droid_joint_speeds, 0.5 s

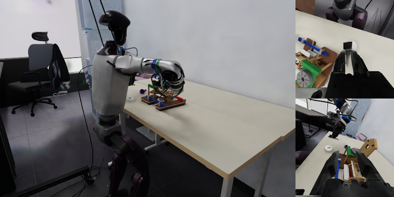R joints -70 -75 104 -5 54 -55 24, 241 -38 168, 11 99 -9, 94 -7 33, 39. L joints -104 77 -121 10 -27 -66 -66, 192 159 113, -35 -36 -86, -36 90 -23, 11. Camera -405 -848 424, 55 76 -33, 81 -59 0

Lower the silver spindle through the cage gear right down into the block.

[-0.17, 0.16, -0.19, -0.19, -0.65, 0.15, -0.32, 0.53, 0.02, 0.26, -0.09, -0.19, -0.50, -0.03, 0.09, 1.00]
